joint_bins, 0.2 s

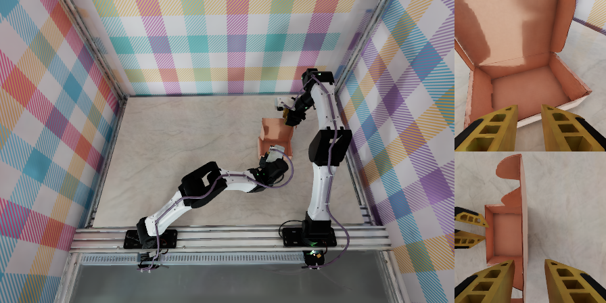R joints -1 133 138 -93 -23 -88, 451 -249 170, 4 40 -92, 100 -5 2, 30. L joints -66 140 93 15 -40 -21, 344 -206 50, 85 -33 -41, -37 -93 -1, 24. Camera -162 0 963, 50 0 -86, -1 -100 -1

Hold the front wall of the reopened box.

128 128 128 128 128 128 81 128 128 128 128 128 128 68
